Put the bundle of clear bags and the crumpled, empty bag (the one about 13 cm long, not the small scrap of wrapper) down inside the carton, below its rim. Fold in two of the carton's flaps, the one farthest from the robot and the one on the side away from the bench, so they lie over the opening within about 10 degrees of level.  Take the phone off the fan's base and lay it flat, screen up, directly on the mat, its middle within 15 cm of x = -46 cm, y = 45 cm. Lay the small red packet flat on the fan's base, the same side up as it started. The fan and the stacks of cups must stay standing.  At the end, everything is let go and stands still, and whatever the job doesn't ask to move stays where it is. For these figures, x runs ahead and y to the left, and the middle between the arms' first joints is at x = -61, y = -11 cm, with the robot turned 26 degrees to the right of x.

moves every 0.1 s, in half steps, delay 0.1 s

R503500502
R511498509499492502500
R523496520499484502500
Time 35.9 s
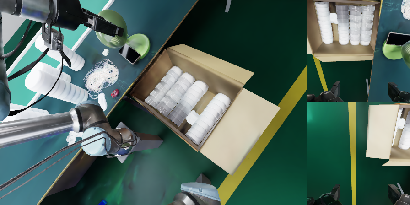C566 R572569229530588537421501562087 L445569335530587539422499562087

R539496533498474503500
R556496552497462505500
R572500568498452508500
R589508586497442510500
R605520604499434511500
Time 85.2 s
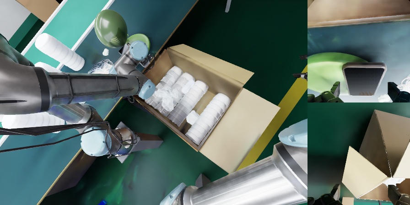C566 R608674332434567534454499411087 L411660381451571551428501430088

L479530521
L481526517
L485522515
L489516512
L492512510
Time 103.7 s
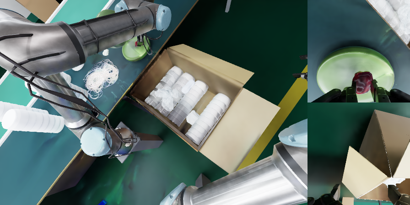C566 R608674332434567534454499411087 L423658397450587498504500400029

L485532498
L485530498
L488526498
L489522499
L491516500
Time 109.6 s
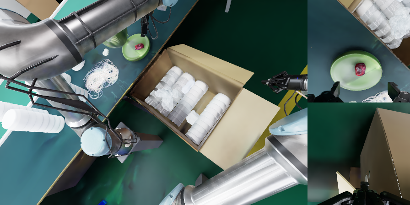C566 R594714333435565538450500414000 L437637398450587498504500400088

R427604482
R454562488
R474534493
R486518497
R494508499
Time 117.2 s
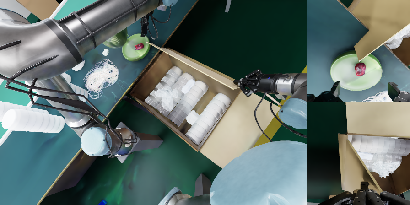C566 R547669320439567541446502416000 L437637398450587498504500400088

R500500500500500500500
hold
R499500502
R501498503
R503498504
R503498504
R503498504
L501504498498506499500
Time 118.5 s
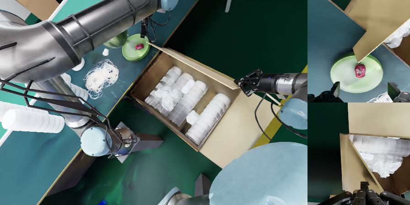C566 R548669320439568542446503416000 L437638397452588500496498400088

L501532469489558482500
L500536463489566482500
L497536460489572482500
L496538454491578483500
L493538450494584483500
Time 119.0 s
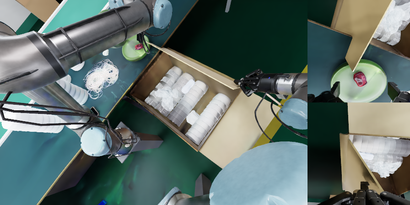C566 R548669320439567542446503416000 L437643392462592508466494406088

L491536447495586484500
L490534444496590486500
L487532440500590488500
L485530437503590490500
L483526436504588493500
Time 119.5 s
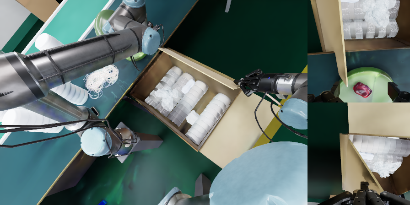C566 R548669320439567542446503416000 L436649384475595519428496431088

L480524436507584495500
L480520438508580498500
L479516440510576499500
L479514443510568499500
L481510448511560501500
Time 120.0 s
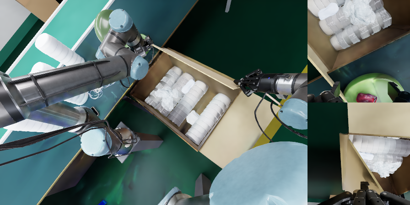C566 R547669320439567542446503416000 L433653375489595530406499467088

L483508456509552500500
L486506463509542500500
L491504475506530501500
L494502483504520500500
L497500489502512501500
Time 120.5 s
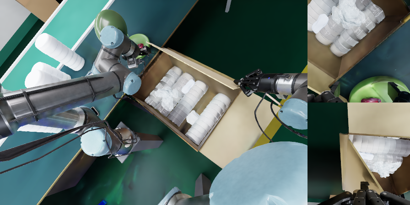C566 R547669320439567542446503416000 L430654369497593536400500492088

L499500493502506501500
hold
hold
hold
L505508507500500500460
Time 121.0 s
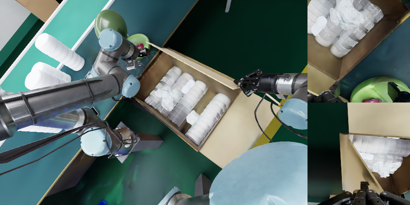C566 R547669320439568542446503416000 L430654368498593537400500496088

L508518514500500500460
L512528520500500500460
L512526520
L512528523500500500460
L512530523498498499460
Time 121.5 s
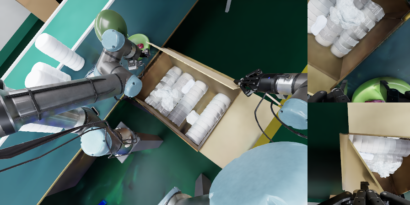C566 R547669320439568542446503416000 L431656369498593538400500496056

L513534526498498499460
L512530523498498499460
L511530525500498500460
L511528525500500500469
L509528525500500500484
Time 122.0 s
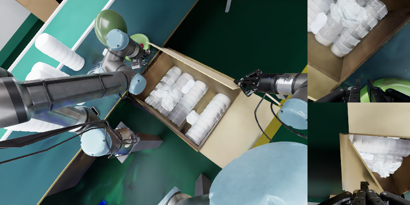C566 R547669320439568542446503416000 L433661372498593537400500496012

L509526525500500500492
L506522522500500500495
L507520520
L505518519
L505518519
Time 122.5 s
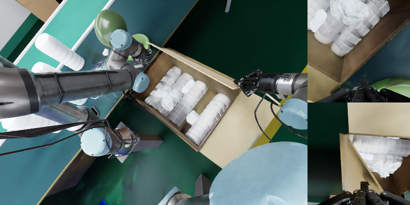C566 R547669320439568542446503416000 L435664376498593538400500497001

L505516519
L504514518
L504514518
L503512515
L503512515
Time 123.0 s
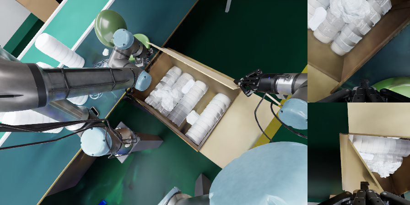C566 R547669320439567542446503416000 L435666378498593538400500497001

L502510513
L502510513
L500508512
L501508510
L501506510
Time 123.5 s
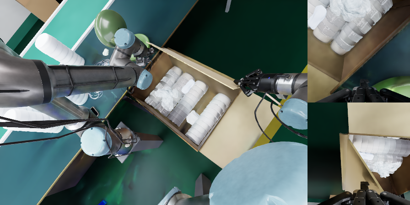C566 R547669320439567542446503416000 L436668380498593538400500497001

L501506510
L501506510
L500506509
L500506509
L500506509
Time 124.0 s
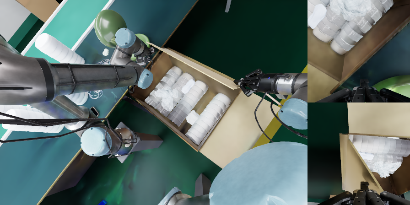C566 R547669320439567542446503416000 L436668381498593538400500497001

L499506511
L499506511
L500506512
L500504509
L501504507
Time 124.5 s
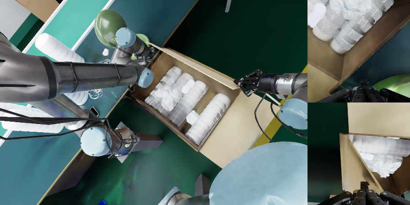C566 R547669320439568542446503416000 L436669382498593538400500497001

L500502504
L500502504
hold
hold
hold
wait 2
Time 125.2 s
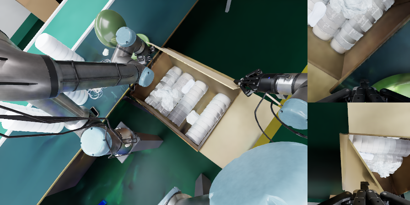C566 R547669320439568542446503416000 L436669383498593537400500496001

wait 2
L497500501
L494500506
L491500509
L489500512
L489500512
L488500514
L491498511
L491498511
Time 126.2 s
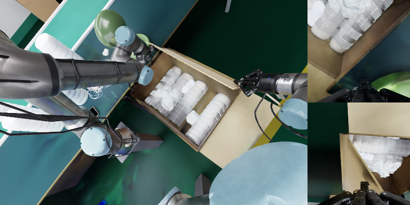C566 R547669320439568542446503416000 L435670384498593537400500496000

L490498510
L490498510
L490500510
L490500510
L490500510
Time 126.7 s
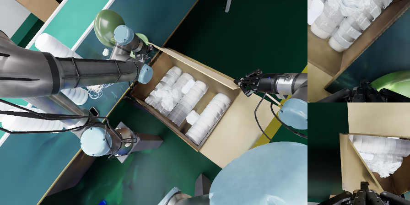C566 R547669320439568542446503416000 L434669385499593537400500496000

L491500509
L492498510
L492498510
L493498508
L492500507
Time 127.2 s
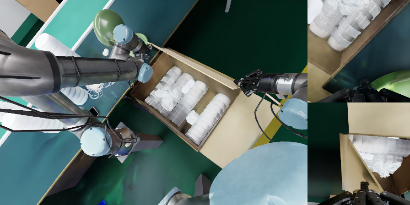C566 R547669320439568542446503416000 L433669387499593537400500496000

L492500507
L492500507
L492500507
L492500507
L492500507
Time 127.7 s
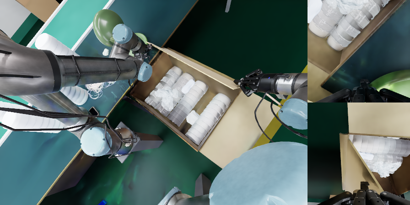C566 R547669320439568542446503416000 L432669387499593537400500496000

L492500507
L494500506
L495500504
L496500503
L496498503
